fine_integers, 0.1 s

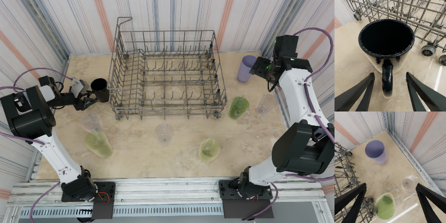R 404 -408 226, 56 -26 -78, -52 -85 -9, 91. L 426 360 51, 48 -66 -58, -80 -60 2, 59. Camera -113 -6 845, 49 0 -87, -1 -100 -1
40373,-40754,22642,27608,-8246,9906,9100,42648,35965,5091,22129,-10886,11284,5890

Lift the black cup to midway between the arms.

40373,-40755,22647,27607,-8246,9907,9100,42740,36073,4886,22257,-10914,11235,5792
